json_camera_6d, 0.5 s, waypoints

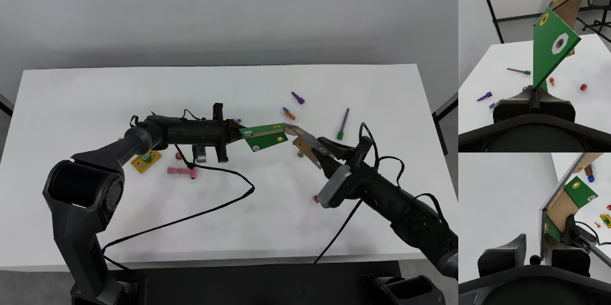R 192 -12 686, -59 -61 54, -35 79 51, 20. L 43 -47 811, 92 0 38, 10 97 -24, 3. Camera 954, -2 -38 -93
{"right": {"position": [0.192, -0.012, 0.686], "rotation": [0.730, -0.114, 0.674, -0.347, 0.787, 0.510], "gripper": 0.020}, "left": {"position": [0.043, -0.047, 0.811], "rotation": [0.372, -0.260, -0.891, 0.098, 0.966, -0.240], "gripper": 0.003}}

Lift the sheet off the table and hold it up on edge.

{"right": {"position": [0.210, 0.008, 0.673], "rotation": [0.729, -0.100, 0.678, -0.353, 0.793, 0.496], "gripper": 0.060}, "left": {"position": [0.013, -0.074, 0.803], "rotation": [0.389, -0.122, -0.913, 0.079, 0.992, -0.099], "gripper": 0.000}}
